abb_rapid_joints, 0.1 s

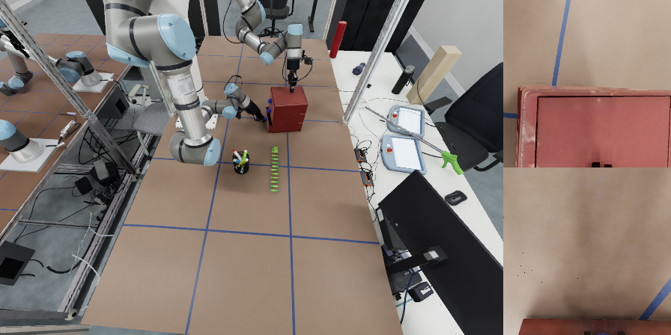R joints 14 -58 91 -66 62 -111, 436 -59 41, 63 10 -77, -15 99 0, 28. L joints -46 -145 -75 -115 -128 -81, 596 -12 232, 6 -42 -90, 14 -89 43, 8. Camera 431 -1133 1009, -4 58 -82, 100 6 0
T_ROB_R: MoveAbsJ [13.9,-57.9,90.6,-66.3,61.6,-111.2], vmax, fine, tool0;
T_ROB_R: g_MoveTo 28.2;
T_ROB_L: MoveAbsJ [-46.1,-145.2,-75.2,-115.2,-128.1,-81.0], vmax, fine, tool0;
T_ROB_L: g_MoveTo 8.2;

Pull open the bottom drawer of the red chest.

T_ROB_R: MoveAbsJ [12.0,-59.5,93.0,-67.6,60.0,-110.0], vmax, fine, tool0;
T_ROB_R: g_MoveTo 0.0;
T_ROB_L: g_MoveTo 7.6;
